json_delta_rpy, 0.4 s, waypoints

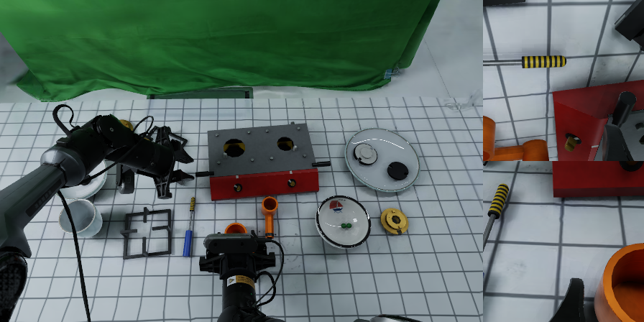R 269 31 20, 81 5 -59, 7 -100 1, 65. L 399 140 84, 20 -48 -85, 98 10 18, 33. Camera 89 18 676, 49 1 -87, 1 -100 0

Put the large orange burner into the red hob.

{"right": {"position": {"x": -29.1, "y": -2.6, "z": 37.1}, "rotation": {"roll": 0.4, "pitch": -0.4, "yaw": -0.1}}, "left": {"position": {"x": 0.1, "y": 0.0, "z": 0.1}}}
